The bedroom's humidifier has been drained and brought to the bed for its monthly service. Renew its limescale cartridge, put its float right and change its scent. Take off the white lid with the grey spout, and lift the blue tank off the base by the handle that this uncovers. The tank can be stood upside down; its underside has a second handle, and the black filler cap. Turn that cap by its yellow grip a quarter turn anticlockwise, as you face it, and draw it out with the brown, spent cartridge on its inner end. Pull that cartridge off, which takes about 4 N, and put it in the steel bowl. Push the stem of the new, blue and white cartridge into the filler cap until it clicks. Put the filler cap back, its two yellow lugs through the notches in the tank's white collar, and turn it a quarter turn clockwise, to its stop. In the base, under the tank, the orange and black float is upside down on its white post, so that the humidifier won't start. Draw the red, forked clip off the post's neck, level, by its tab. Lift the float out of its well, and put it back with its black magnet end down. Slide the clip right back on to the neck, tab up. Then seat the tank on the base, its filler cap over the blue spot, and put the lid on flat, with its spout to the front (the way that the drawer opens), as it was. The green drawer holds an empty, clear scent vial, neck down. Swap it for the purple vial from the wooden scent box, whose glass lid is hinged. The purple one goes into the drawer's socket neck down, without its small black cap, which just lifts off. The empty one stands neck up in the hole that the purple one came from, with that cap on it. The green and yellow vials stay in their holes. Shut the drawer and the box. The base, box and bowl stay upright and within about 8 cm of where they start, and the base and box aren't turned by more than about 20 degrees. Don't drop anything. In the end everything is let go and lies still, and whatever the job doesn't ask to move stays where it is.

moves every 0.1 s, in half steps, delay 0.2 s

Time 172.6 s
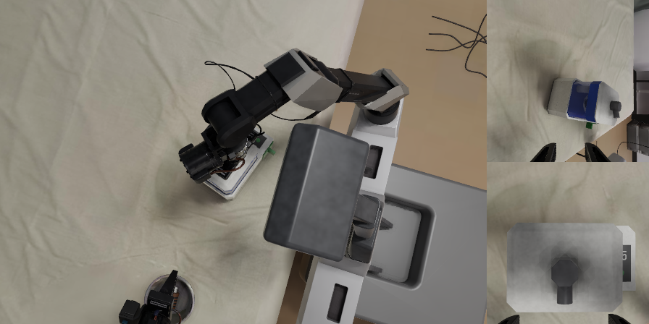C579 R491709294500600500556500583059 L461702229520564574518423562020

hold
hold
hold
hold
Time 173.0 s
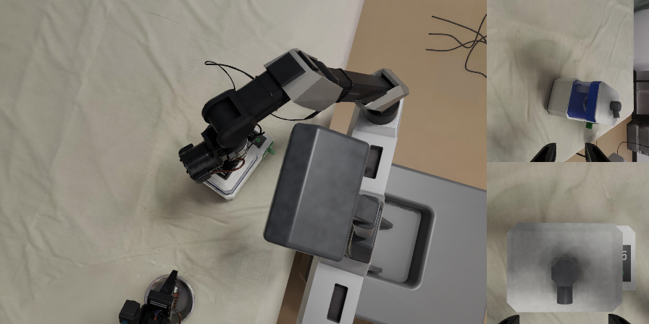C579 R491709294500600500556500583059 L461702229520564574518423562020

hold
hold
hold
hold
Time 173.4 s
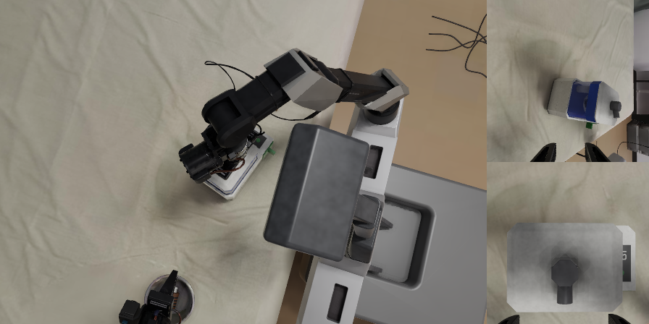C579 R491709294500600500556500583059 L461702229520564574518423562020

done
